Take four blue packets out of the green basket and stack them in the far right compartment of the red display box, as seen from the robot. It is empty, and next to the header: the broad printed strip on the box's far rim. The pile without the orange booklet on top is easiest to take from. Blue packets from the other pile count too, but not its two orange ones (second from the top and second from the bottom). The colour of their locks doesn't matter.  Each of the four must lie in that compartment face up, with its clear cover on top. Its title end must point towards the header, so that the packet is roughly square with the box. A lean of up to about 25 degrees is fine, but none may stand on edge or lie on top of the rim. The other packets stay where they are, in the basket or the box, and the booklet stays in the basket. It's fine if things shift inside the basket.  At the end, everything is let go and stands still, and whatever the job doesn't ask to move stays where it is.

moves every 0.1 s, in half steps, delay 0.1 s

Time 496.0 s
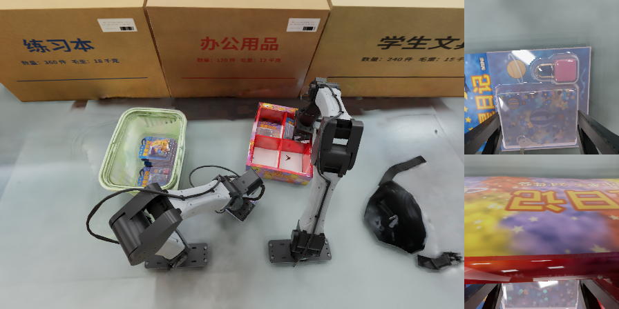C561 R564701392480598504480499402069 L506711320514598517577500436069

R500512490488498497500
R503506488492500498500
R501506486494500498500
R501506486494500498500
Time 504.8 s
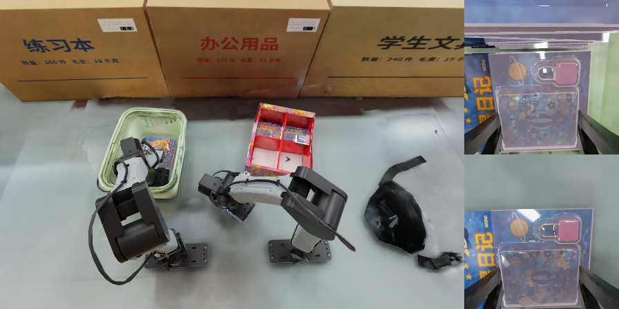C561 R506712322514597519579501439069 L433706341502597524600499493070

R498444500 L498452492
R498406500 L500418492
R496360502502500502500 L496384500
R502334498 L494366506
R526332505498506500500 L496362498
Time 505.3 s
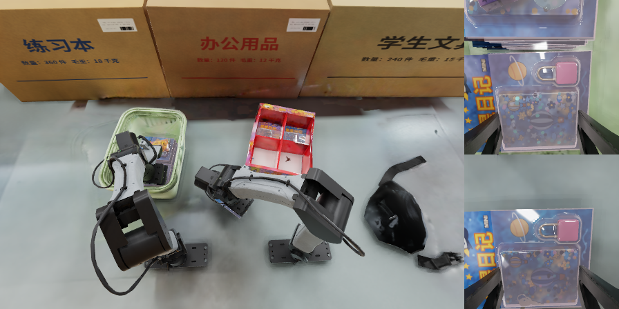C561 R504699323511597520579503439069 L432695342502597525600500493070

R547340514494512498500 L503364488498496496500
R580374542490526500500 L505358482504496496500
R599402562488534505500 L505350480510496496500
R609438581487542511500 L515348479514500495500
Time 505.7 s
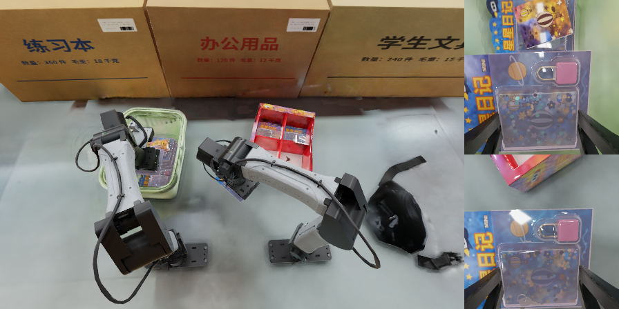C561 R508676331509597521572508431069 L431673344500596529600502494070

R602458589489542518500 L525350479516504493500
R594470598495544526500 L561382471510512492500
R587476610497544530500 L592414460506518490500
R583490618501546530500 L630454448500526490500
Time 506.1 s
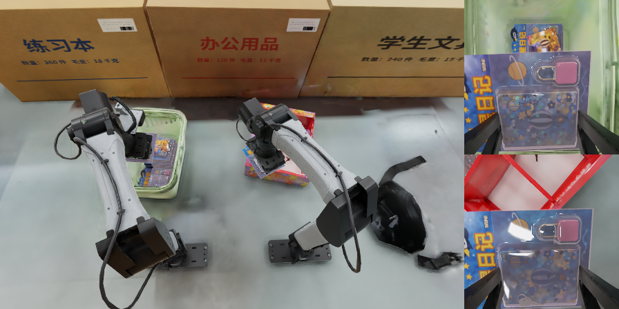C561 R529670347507599515546510412069 L433652344500593537600504491070

R577498626507546532500 L651472443498528490500
R569510623511544531500 L647482444498526492500
R566516627515544531500 L631494446496520494500
R561522625519544529500 L612500453494512496500
